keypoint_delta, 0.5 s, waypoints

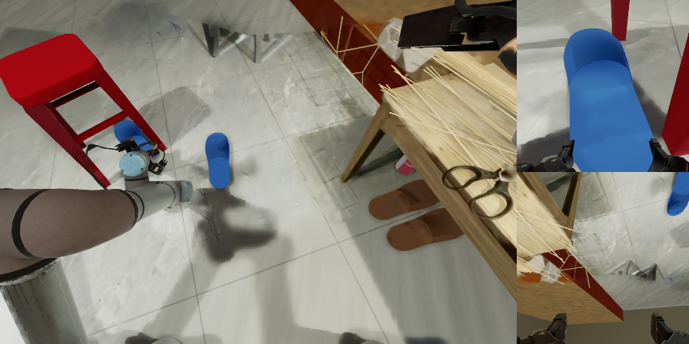R 212 156 273, 1 54 84, -100 -1 1, 88. L -526 830 575, -36 72 60, 86 0 52, 78. Camera 857, -2 86 51, 100 3 0

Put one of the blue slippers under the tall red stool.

R500500500500500500500500500 L494513515484500490515500508
